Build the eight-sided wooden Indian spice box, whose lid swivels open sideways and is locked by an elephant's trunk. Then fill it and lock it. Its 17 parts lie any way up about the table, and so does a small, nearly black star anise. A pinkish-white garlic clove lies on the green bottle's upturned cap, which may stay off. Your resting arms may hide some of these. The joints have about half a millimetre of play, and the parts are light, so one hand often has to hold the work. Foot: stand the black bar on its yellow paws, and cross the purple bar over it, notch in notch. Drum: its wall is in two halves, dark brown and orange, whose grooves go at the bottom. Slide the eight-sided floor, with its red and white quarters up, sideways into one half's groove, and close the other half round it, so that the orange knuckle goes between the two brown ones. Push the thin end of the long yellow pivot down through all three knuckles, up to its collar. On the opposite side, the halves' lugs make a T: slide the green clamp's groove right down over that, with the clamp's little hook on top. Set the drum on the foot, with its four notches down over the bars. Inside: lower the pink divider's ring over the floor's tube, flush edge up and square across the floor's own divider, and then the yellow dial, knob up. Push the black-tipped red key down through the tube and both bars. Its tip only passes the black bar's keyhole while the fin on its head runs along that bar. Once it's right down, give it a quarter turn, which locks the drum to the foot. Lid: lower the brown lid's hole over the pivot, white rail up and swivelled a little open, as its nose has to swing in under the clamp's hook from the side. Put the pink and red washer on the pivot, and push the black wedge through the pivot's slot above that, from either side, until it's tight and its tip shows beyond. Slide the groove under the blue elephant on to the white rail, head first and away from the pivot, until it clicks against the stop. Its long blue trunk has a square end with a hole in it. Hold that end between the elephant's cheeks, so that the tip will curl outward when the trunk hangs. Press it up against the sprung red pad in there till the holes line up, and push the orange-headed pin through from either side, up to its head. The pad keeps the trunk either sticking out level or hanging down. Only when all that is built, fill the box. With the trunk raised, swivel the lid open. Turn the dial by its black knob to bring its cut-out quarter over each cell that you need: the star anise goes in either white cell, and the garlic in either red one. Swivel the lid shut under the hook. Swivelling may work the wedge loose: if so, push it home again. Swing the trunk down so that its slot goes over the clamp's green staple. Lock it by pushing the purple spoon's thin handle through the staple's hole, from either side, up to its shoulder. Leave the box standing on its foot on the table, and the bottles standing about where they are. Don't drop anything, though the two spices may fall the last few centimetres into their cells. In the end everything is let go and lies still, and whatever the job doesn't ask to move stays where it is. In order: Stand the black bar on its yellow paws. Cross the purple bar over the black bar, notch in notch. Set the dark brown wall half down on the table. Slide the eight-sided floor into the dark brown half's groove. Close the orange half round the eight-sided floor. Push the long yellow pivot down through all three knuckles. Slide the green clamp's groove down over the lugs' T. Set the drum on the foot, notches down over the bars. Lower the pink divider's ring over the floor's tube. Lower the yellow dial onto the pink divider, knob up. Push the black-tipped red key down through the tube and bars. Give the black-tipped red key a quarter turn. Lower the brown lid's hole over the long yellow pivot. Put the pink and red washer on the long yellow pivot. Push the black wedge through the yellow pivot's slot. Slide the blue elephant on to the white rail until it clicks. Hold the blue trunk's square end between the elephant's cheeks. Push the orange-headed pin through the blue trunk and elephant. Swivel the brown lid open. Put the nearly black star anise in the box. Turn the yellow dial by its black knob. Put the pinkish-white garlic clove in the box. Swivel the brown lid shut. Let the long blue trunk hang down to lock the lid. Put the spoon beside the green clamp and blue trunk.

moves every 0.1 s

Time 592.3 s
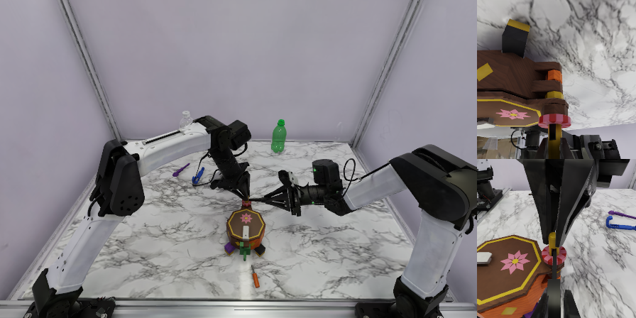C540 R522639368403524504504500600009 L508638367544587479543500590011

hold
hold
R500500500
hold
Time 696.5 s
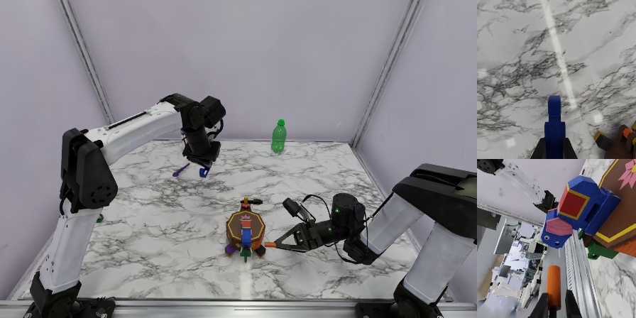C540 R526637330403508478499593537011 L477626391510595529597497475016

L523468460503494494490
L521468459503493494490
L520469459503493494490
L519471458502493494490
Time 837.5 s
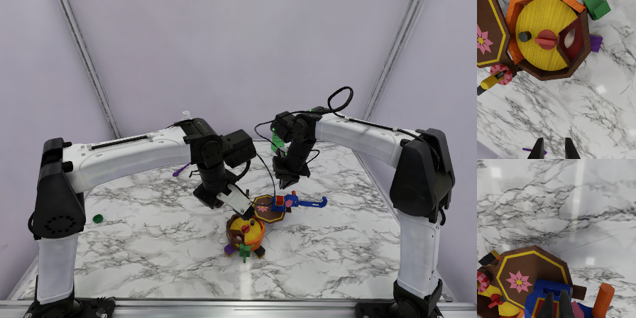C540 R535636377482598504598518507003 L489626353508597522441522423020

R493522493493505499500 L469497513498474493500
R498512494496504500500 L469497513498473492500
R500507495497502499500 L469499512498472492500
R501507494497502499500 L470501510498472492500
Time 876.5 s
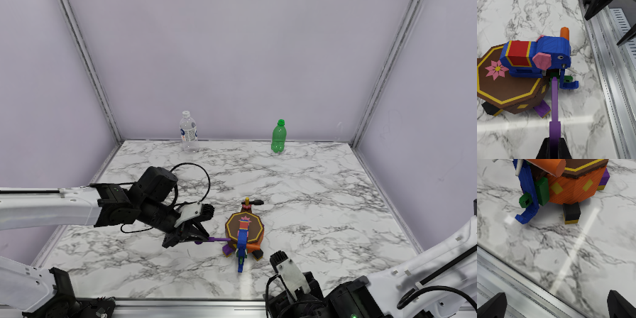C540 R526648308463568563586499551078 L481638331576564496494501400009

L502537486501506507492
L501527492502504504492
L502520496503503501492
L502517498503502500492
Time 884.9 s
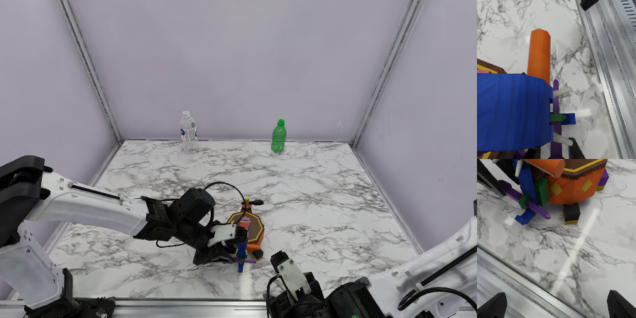C540 R526648308463568564586499551078 L498649327573568493490501401025

L473476501
L471479500
L470483497498501504500
L470485496497502505500
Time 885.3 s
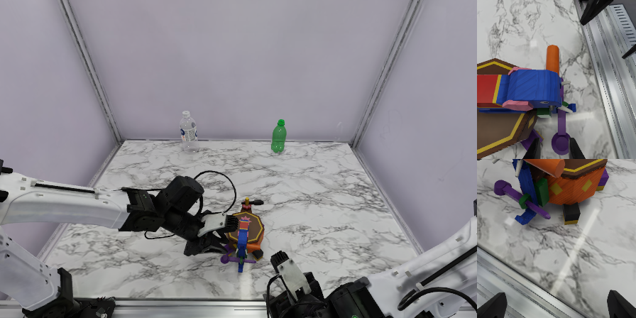C540 R526648308463568564586499551078 L493641328574567495491503400025

L471483496497502504500
L473479497498502503500
L480483498498502502500
L487488497498502501500
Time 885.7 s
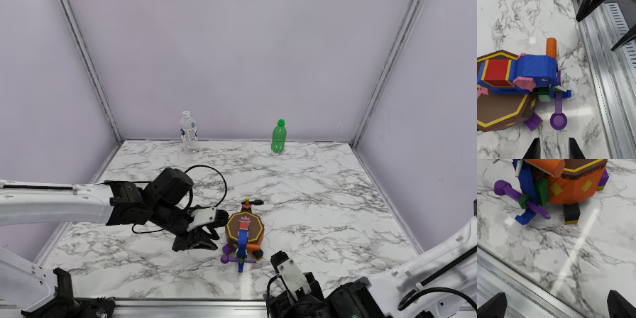C540 R526648308463568564586499551078 L488636328573568494491502400025

L491494497498502501500
L492497498
L493496499
L494496499
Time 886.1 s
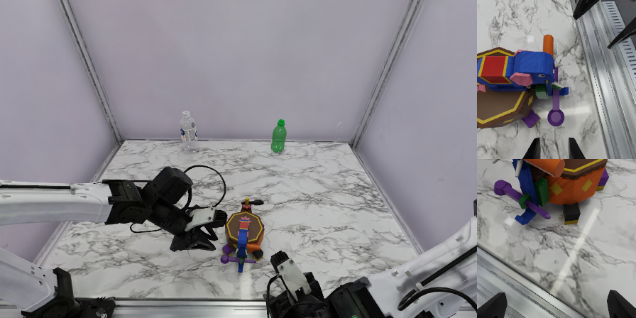C540 R526648308463568564586499551078 L487636328572569493490500401025

L496495499
L498494499
L500496499
hold
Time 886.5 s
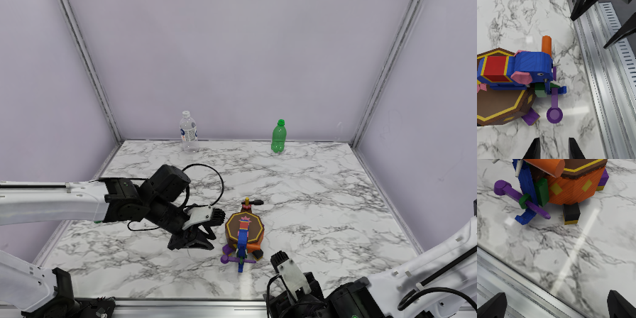C540 R526648308463568564586499551078 L486635328572569492489500401025

hold
hold
hold
hold
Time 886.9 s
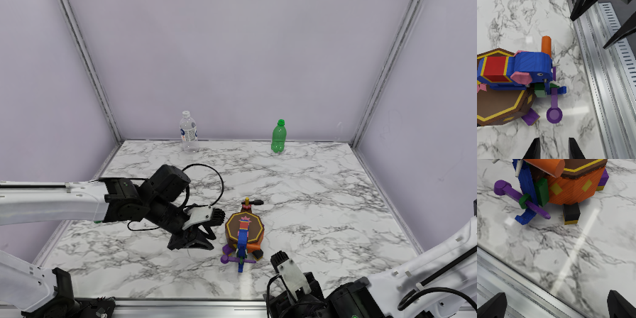C540 R526648308463568564586499551078 L486635328572569492489500401025

hold
hold
hold
hold
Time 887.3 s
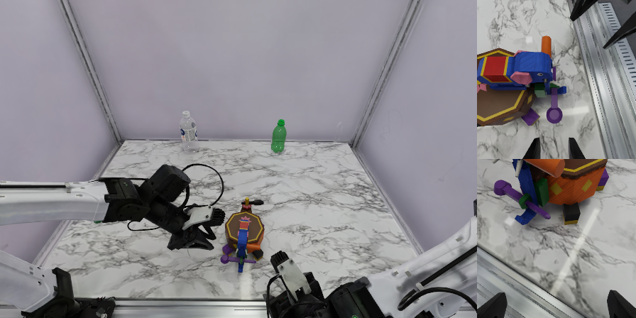C540 R526648308463568564586499551078 L486635328572569492489500401025

hold
hold
hold
hold
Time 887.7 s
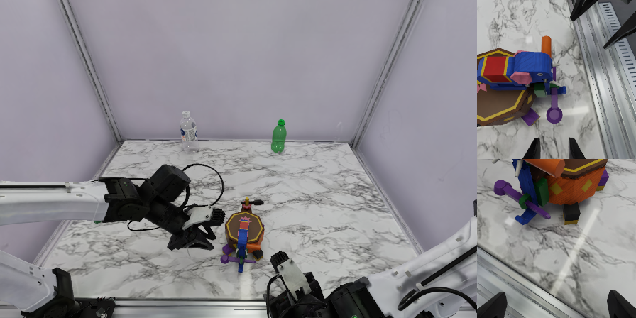C540 R526648308463568564586499551078 L486635328572569492489500401025

done
